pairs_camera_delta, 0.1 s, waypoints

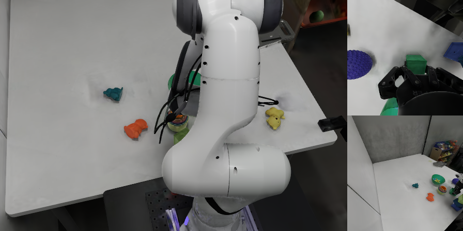R 135 54 1341, 1 59 81, -81 48 -34, 55. Camera 1159, 0 -57 -82

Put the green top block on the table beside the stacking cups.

position x=+2 y=-2 z=+4 rotation rx=+0.6 ry=-0.4 rz=+0.3 grip=+23
